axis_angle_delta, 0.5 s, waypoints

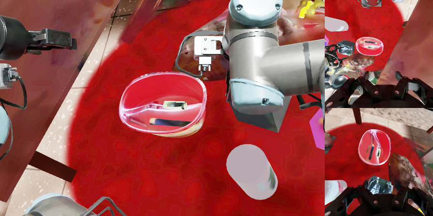R 419 22 163, 14 37 -92, 98 6 17, 88. L 365 316 409, 47 1 -88, -3 100 0, 88. Camera 1 -203 868, 39 44 -81, 18 -90 -40

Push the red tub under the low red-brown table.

right position: -4.2 5.7 -4.7; rotation: 0.12 0.66 -0.74 15.0
